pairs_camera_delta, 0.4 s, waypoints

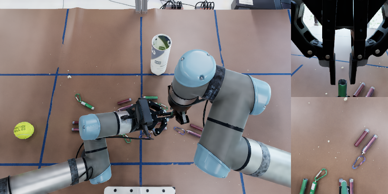R 103 48 664, 0 35 94, 26 90 -34, 22. L 92 70 713, 88 -7 48, 26 90 -34, 11. Camera 795, 1 -35 -94

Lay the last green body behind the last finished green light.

R: position x=+1 y=-8 z=-22 grip=+1 | L: grip=-11
